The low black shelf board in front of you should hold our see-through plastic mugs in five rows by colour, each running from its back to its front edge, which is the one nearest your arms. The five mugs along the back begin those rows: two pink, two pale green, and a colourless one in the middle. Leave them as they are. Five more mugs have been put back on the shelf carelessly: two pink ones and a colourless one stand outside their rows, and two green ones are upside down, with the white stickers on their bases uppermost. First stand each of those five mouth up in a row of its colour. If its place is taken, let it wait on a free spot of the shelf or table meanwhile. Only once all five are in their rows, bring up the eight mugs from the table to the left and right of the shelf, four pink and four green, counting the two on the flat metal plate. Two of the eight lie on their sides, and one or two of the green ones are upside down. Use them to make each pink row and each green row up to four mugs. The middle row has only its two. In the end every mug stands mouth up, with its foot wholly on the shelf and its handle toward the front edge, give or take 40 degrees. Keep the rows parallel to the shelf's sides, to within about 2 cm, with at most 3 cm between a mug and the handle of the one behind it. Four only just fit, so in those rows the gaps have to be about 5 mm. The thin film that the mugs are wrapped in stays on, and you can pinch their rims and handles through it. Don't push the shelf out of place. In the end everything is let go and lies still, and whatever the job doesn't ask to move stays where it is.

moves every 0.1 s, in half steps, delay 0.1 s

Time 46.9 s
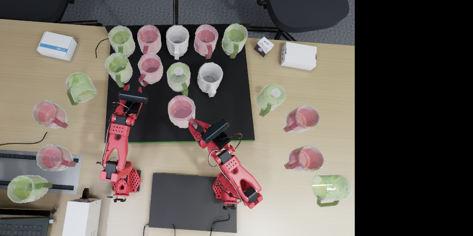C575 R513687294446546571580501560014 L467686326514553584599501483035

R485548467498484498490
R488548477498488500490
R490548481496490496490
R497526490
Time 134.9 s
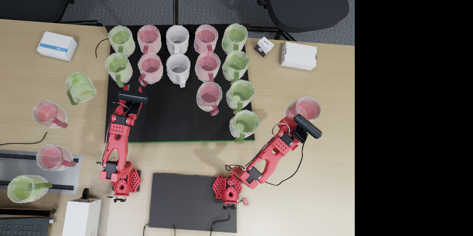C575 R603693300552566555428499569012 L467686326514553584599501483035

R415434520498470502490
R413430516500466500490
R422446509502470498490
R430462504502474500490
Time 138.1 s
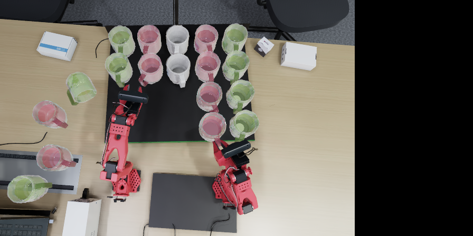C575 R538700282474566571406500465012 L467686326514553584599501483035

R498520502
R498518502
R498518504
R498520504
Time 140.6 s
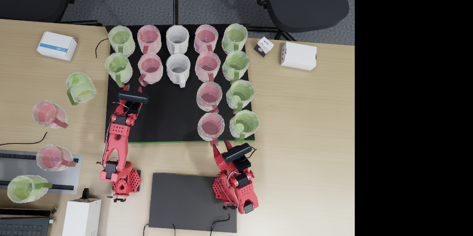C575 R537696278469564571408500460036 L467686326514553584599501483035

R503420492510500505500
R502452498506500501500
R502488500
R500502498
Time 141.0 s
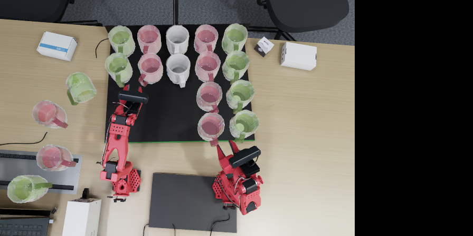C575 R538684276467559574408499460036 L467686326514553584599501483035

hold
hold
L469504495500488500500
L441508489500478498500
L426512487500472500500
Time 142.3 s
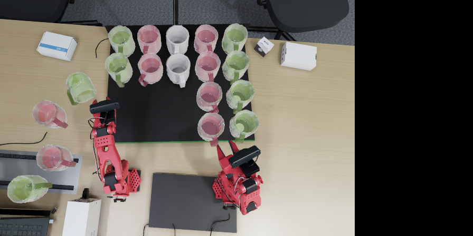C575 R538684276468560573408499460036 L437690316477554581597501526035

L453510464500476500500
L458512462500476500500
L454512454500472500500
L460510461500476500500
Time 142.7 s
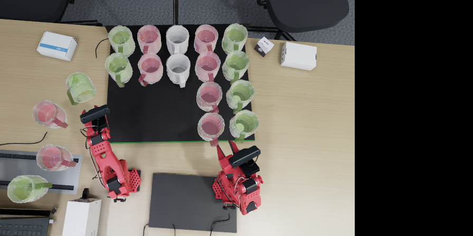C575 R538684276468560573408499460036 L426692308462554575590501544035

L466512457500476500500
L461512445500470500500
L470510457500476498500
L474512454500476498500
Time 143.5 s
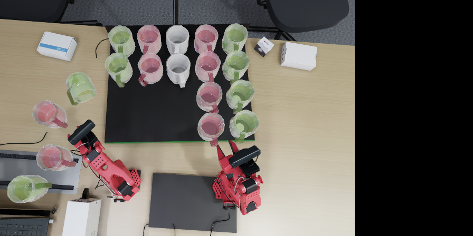C575 R538684276468560573408499460036 L413696289437553557568502573035

L488514455498478496500
L492514455500476498500
L490516437500468498500
L494514456498478496500
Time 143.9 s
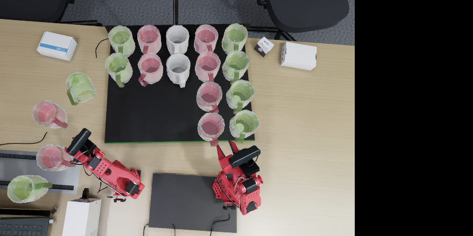C575 R538684276468560573408499460036 L410698278428553544553502585035

L499512464500480498500
L502512456500476498500
L502514456500476496500
L502510474500486498500
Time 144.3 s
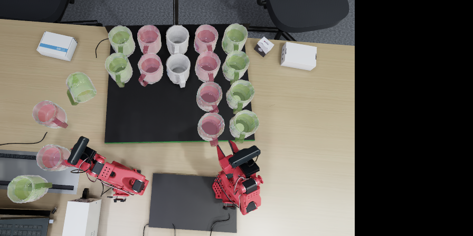C575 R538684276468560573408499460036 L410700269422554531538502592035

L502508480500488498500
L504508478500488498500
L504510478500488498500
L502508482500490498500
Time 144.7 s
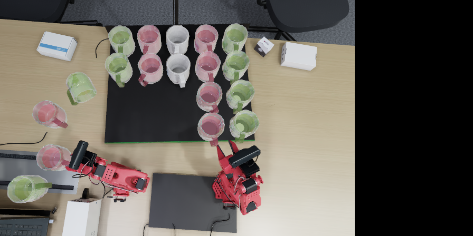C575 R538684276468560573408499460036 L410701264420554525530502595035

L503506484500490498500
L505506484500490498500
L505508486500490498500
L503506486500492498500
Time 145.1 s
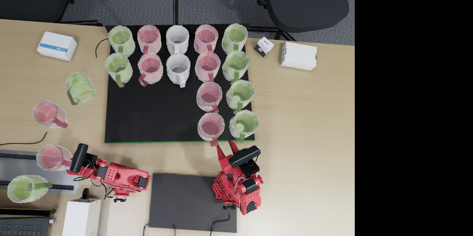C575 R538684276468560573408499460036 L411702261418554519524502597035

L501504492500494498500
L502504496
L502504498
L500504498
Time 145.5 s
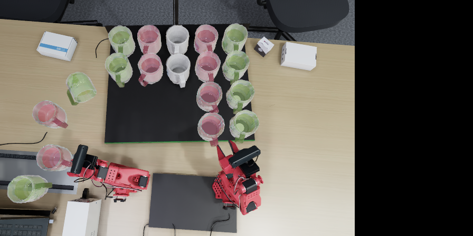C575 R538684276468560573408499460036 L411702260418554517522502598035

hold
hold
hold
hold
hold
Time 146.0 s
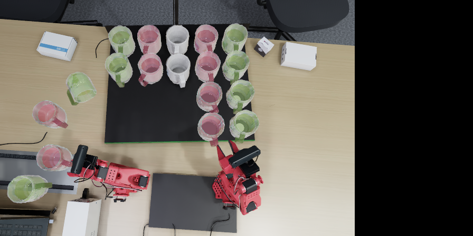C575 R538684276468560573408499460036 L411702260418555517521502598035

L488510503502500504500
L478522506503500508500
L474530506501502506500
L474528506501502506500
L475526508503502508500
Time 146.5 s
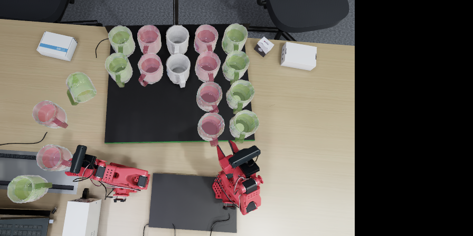C575 R538684276468560573408499460036 L406706261415550517521501598035

L475526508501502508500
L486516505
L496506502
L497500492500496500465
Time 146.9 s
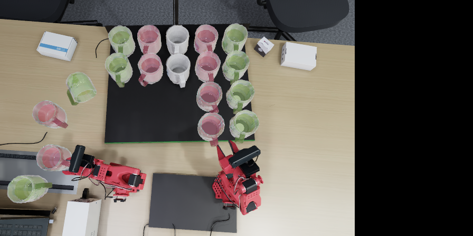C575 R538684276468560573408499460036 L402710261413546518520501598035

L496500480500490500465
L497498486500492502476
L498498496500498502490
L498474500500500502490
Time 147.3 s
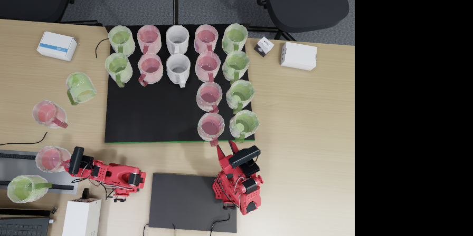C575 R538684276468560573408499460036 L402710259413546514516501599011

L498450500500500500490
L498436500
L494424501501500510490
L492444501501500512490
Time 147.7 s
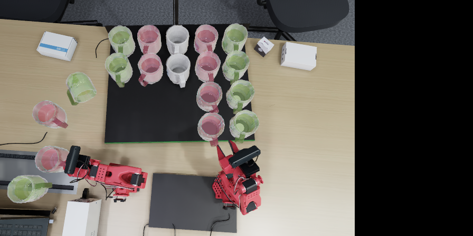C575 R538684276468560573408499460036 L403705259416552513516501599011

L494470503501500510490
L498488502
L498490500
L498488502
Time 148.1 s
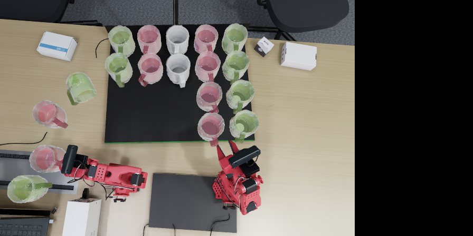C575 R538684276468560573408499460036 L402701259414550513516501599011

L498488502
L498490502
L498492500
L498494500
L500496500
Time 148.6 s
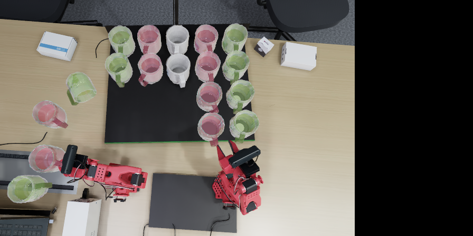C575 R538684276468560573408499460036 L402700259414549514516501599011

hold
hold
hold
hold
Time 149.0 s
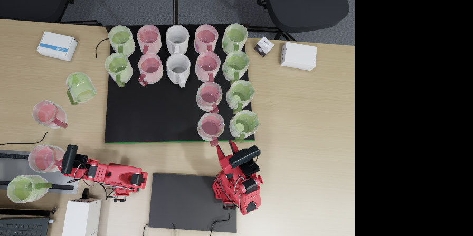C575 R538684276468560573408499460036 L402700259414548514516501599011

L503462528500514500490
L505424556500530500490
L508416570500538502490
L514428567500536500490
L520452568500536498490
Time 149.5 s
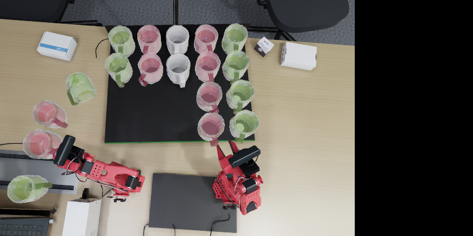C575 R538684276468560573408499460036 L403686270417548530535501594011

L522466564500536500490
L514488539498522498490
L520496540500522498490
L531498555498532498490
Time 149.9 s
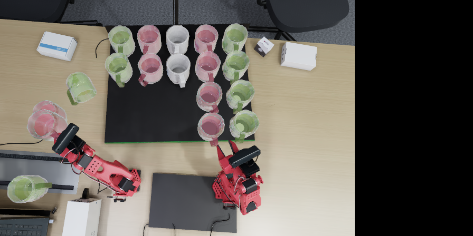C575 R538684276468560573408499460036 L407679281425547547554501584011

L540498565498538498490
L541498559498536498490
L547500558498538498490
L551500556498536498490
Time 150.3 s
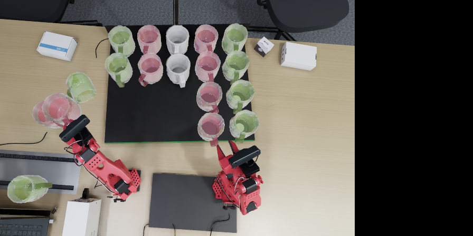C575 R538684276468560573408499460036 L416678293440547565574501568011

L531500531498522498490
L533500527498522498490
L548500538498530498490
L537502529498524498490
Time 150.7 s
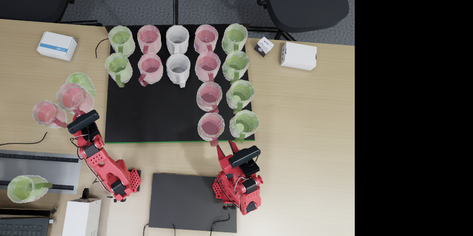C575 R538684276468560573408499460036 L424677301454547575585501552011

L538502525496522498490
L553502531496530498490
L540500524498522498490
L540502518498520498490
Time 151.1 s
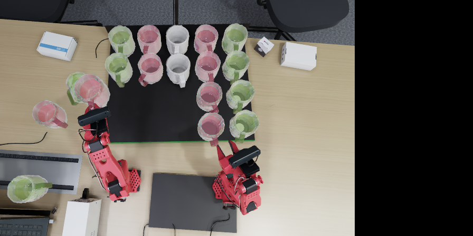C575 R538684276468560573408499460036 L434676306469547582594501535011

L558500525498530500490
L544502518496524500490
L541502514496522500490
L562504517498530498490
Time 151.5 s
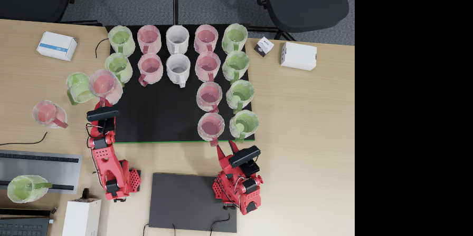C575 R538684276468560573408499460036 L442676310482548586598501519011

L549504512498524498490
L545506508498522500490
L561506509498530500490
L549506508498524500490
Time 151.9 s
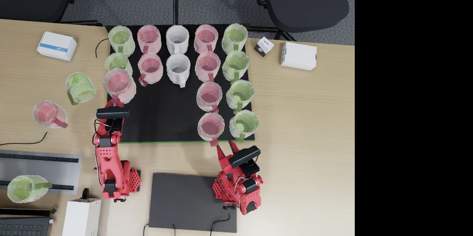C575 R538684276468560573408499460036 L454676312499548588600501501011

L537526505498516500490
L546544502500520500490
L542546498496520500490
L526552498498512500490
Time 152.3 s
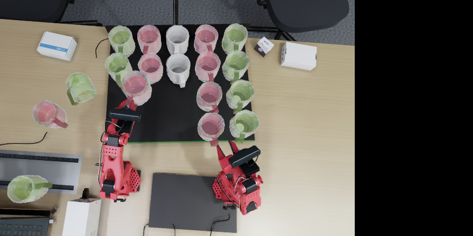C575 R538684276468560573408499460036 L463682312512549586599501486011

L520564498500510500490
L518562496496508500490
L512556499496506500490
L510548503
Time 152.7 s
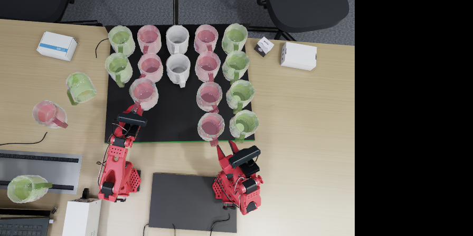C575 R538684276468560573408499460036 L467692312517549585598501480011

L508548503
L506532501
L502528502
L502528504
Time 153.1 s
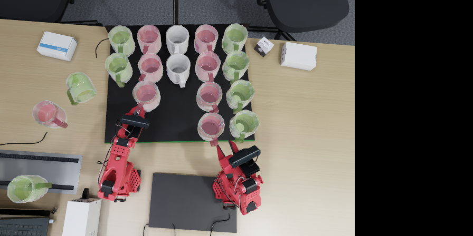C575 R538684276468560573408499460036 L468698313519548586598501478011

L504532502
L502526502
L502518502
L502518502
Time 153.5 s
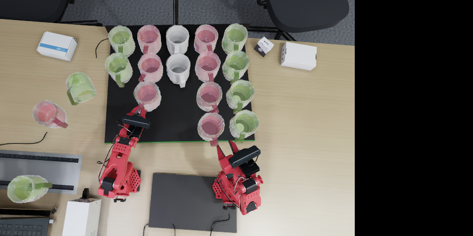C575 R538684276468560573408499460036 L468702314519548586598501478011

L502520502
L502522502
L502520502
L502514500
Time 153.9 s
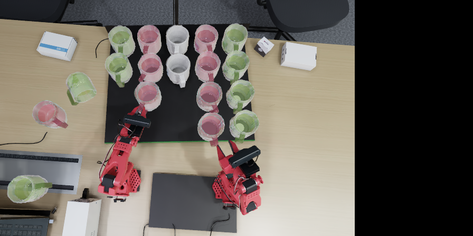C575 R538684276468560573408499460036 L468704315519548586598501478011

L502510498
L502510498
L502510498
L502510498
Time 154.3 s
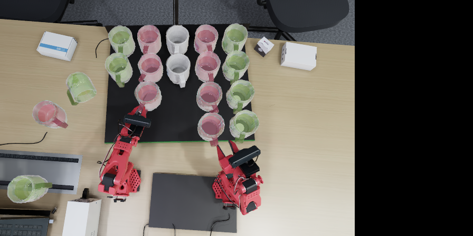C575 R538684276468560573408499460036 L468705315519548586598501478011

L502506498
L500506498
L502506498
L500506498
hold
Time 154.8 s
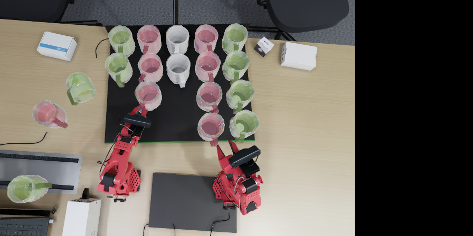C575 R538684276468560573408499460036 L468705315519547586598501478011

hold
L510502497500504502526
L518502494500508502526
L512502497498506502521
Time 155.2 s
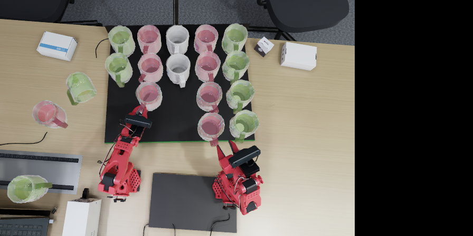C575 R538684276468560573408499460036 L470705315521547586597501476022

L500502498498500502505
L494474482
L489446465
L470444475500490500500
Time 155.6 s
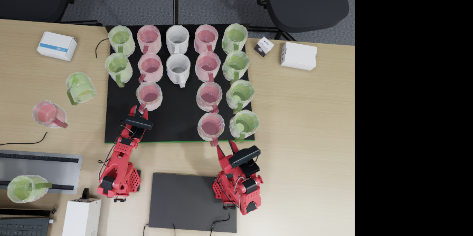C575 R538684276468560573408499460036 L470702312522549584597501474035

L451456490500478500500
L434480506496468502500
L429496518496466500500
L451506512494476501500
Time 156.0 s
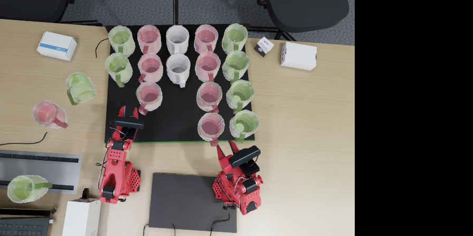C575 R538684276468560573408499460036 L461695311509550586599501489035

L451504510496476500500
L433504512494470501500
L447502509496476500500
L448500503498478500500
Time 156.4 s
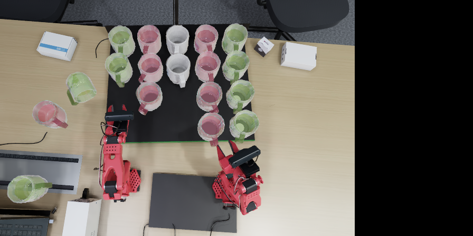C575 R538684276468560573408499460036 L450697313493554584600501507035

L432504502496470500500
L444504501496476500500
L445502497496478500500
L431504492494472499500
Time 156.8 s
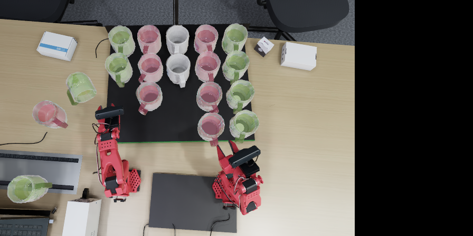C575 R538684276468560573408499460036 L439698314480556580597501524035

L443504493496476498500
L447504489496478498500
L434506482494472499500
L440504483496476498500
